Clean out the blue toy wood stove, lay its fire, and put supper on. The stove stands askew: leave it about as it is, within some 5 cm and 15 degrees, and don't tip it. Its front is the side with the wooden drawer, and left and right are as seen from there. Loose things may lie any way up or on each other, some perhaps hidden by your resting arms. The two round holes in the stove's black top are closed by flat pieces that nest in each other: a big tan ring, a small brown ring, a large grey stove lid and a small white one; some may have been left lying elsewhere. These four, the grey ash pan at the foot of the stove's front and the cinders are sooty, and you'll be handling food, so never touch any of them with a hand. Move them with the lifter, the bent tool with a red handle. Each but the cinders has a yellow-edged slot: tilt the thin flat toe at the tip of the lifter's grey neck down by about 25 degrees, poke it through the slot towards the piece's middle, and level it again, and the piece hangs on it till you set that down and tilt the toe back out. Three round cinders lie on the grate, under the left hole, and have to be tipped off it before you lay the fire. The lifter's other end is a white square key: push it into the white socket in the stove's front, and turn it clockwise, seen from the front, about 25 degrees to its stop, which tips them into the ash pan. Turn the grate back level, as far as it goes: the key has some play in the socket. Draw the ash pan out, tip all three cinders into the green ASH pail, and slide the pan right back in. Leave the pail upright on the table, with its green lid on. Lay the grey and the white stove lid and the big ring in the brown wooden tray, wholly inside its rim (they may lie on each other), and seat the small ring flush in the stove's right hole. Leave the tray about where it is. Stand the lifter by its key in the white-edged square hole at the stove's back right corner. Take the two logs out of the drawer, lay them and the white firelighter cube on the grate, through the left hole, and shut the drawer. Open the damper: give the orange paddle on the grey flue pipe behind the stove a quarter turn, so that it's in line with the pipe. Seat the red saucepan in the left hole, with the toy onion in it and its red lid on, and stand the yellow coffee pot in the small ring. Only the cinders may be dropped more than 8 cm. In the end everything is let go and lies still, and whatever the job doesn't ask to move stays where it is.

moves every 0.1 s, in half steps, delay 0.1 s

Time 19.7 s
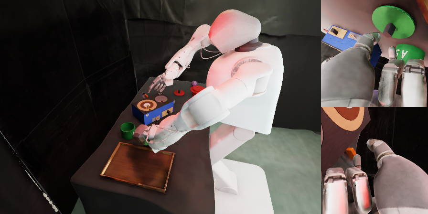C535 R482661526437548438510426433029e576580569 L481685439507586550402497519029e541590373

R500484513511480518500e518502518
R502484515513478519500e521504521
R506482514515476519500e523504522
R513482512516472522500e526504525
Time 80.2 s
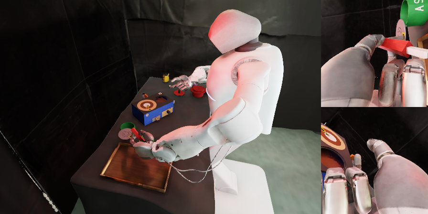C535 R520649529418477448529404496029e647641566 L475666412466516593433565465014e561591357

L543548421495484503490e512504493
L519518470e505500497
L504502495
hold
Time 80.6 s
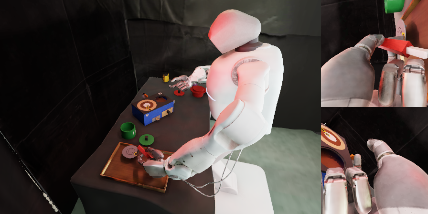C535 R520649529418477448529404496029e647641566 L482675399457517589436564457014e563591356

hold
hold
L500510500
L500518500
L501514502
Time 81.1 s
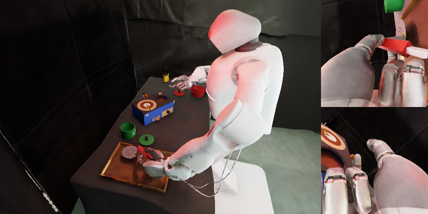C535 R520649529418477448529404496029e647641566 L482676398457517589436563457014e562592356

L501512502501502498490
L500514500
L500514500
L501508502
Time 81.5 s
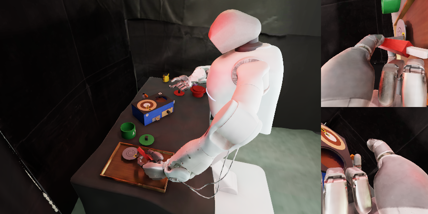C535 R520649529418477448529404496029e647641566 L482679398458518589436564457014e560593358

L502506501e507510496
L500508500e509512497
L503512497
L502508499
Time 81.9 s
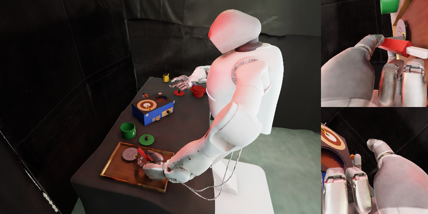C535 R520649529418477448529404496029e647641566 L482680399458517589436564457014e561595357

L498500501495500494490
L494494505491500489490
L493490504491500489490
L493492502493500488490
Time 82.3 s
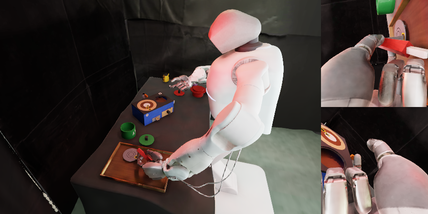C535 R520649529418477448529404496029e647641566 L482680399459523588439565455014e562594357

L493492502493500488490
L493490504491500489490
L493490504491500489490
L493490502491500487490
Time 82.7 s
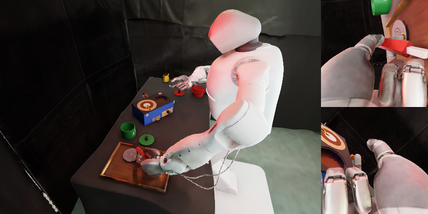C535 R520649529418477448529404496029e647641566 L480679400462533587446568451014e564591355

L498494501496500493490
hold
hold
hold
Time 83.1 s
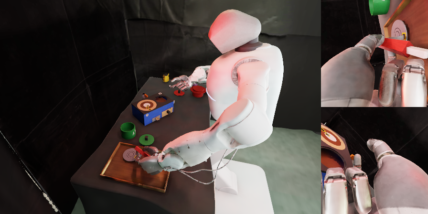C535 R520649529418477448529404496029e647641566 L480677400464537586449569449014e566590354

L498498501497500495490
L495496503493500489490
L491492503492500491490
L493492504492500491490
L493494504493500489490
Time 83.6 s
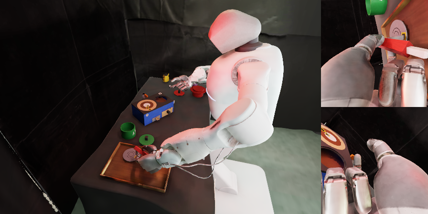C535 R520649529418477448529404496029e647641566 L479677401466543584454570445014e566589354

L493492504493500488490
L492492506493500489490
L493492504493500489490
L495494503494502492490
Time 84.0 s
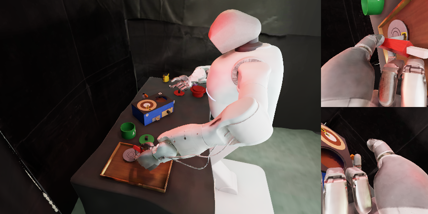C535 R520649529418477448529404496029e647641566 L477675402470551581461571441014e566588354

L497494503495502494490
L498494501495500494490
L497492503495500494490
L500490500498500499490
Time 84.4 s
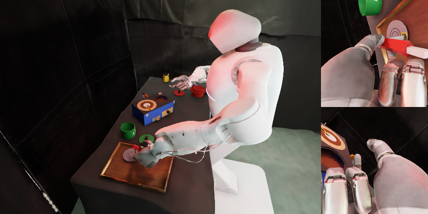C535 R520649529418477448529404496029e647641566 L477674402474555579464571439014e566588354

L505486497503500503490
L506486494
L506486495503500505490
L506486495
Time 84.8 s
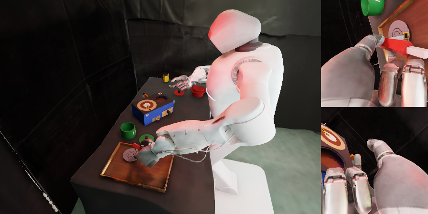C535 R520649529418477448529404496029e647641566 L478672402473554580464571440014e568587353

L506488494501500504490
L503492497
hold
hold
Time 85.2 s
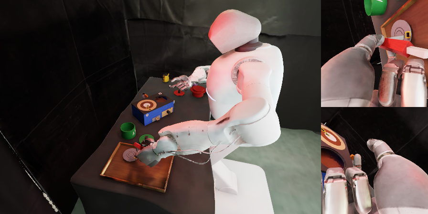C535 R520649529418477448529404496029e647641566 L479670401472552581462571441014e570587352

hold
L494496519500502500490e491500503
L480484567502510499490e464502514
L468468624505520497490e436500531
L469452668502526499490e417496546
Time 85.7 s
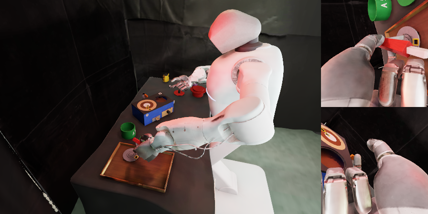C535 R520649529418477448529404496029e647641566 L476667411476551583459572444014e565587355

L480442690500528500490e411490559
L496438691500530500490e413482567
L511442669498528499490e425478567
L517454631496522499490e445478556
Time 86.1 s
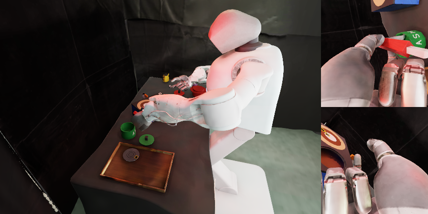C535 R520649529418477448529404496029e647641566 L473655450494551586448572454014e548584366

L513472579496514499490e468486536
L506490529e490494514
L501500502
hold
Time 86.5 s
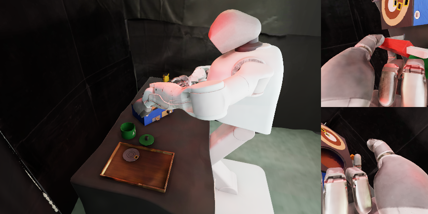C535 R520649529418477448529404496029e647641566 L475650465502553585445571457014e541582374

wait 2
L507502531500506500490e487500517
L530506599496516499490e457502558
L553510648494524498490e443504589
L551510620496522499490e456506575
